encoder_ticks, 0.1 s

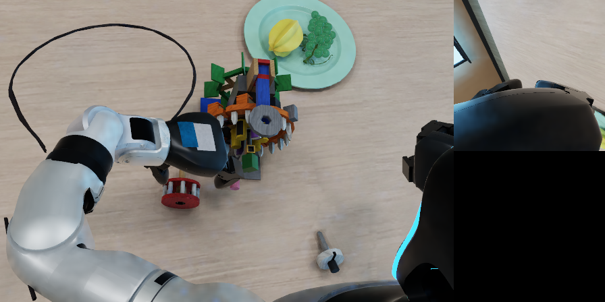R joints -79 -109 82 -33 -79 -18 -8, 259 -246 182, 47 -62 -63, 5 73 -68, 17, tips -33 73 132, -33 96 124, -59 42 53. L joints -61 64 -53 18 45 -60 17, 235 129 114, -24 -1 -97, -9 -100 3, 67, tips 30 44 119, 31 121 123, 54 44 49. Camera 6 210 728, 41 -20 -89, -6 -98 19
1152,810,2980,1672,1144,1840,1959,17,-33,73,132,-33,96,124,-59,42,53,1355,2775,1450,2256,2562,1364,2240,67,30,44,119,31,121,123,54,44,49

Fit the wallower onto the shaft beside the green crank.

1152,810,2980,1672,1144,1840,1959,23,-33,74,132,-33,96,124,-59,42,53,1363,2737,1443,2324,2649,1352,2311,74,30,44,119,31,120,123,54,44,49
